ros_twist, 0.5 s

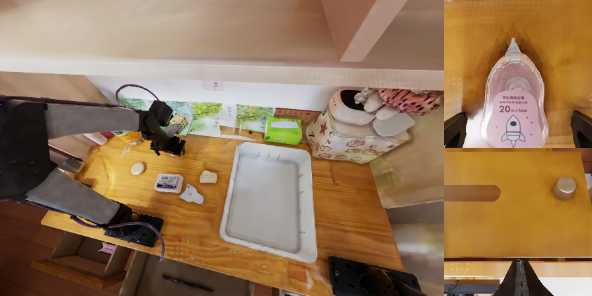R -257 -206 165, 72 0 -70, 0 100 0, 0. L 298 318 198, 10 0 -99, -9 -100 0, 82. Camera 52 5 744, 46 17 -87, 19 -98 -9

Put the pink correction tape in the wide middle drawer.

right_twist: {linear: {x: 0.000, y: 0.000, z: 0.000}, angular: {x: 0.00, y: 0.00, z: 0.00}}
right_gripper: {position: 0.000}
left_twist: {linear: {x: -0.001, y: -0.001, z: 0.001}, angular: {x: 0.00, y: -0.01, z: 0.00}}
left_gripper: {position: 0.040}
